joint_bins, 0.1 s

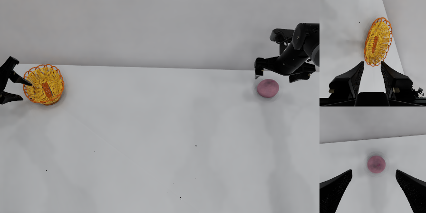R joints -2 138 -124 0 56 3, 573 -328 91, 34 -1 -94, -7 -100 -1, 100. L joints 30 124 -90 -44 54 2, 467 427 96, 45 -33 -83, 65 -52 56, 45. Camera 16 -6 636, 61 4 -79, 6 -100 0

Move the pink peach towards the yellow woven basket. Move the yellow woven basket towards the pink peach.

128 128 128 128 128 128 255 129 129 128 128 128 128 112
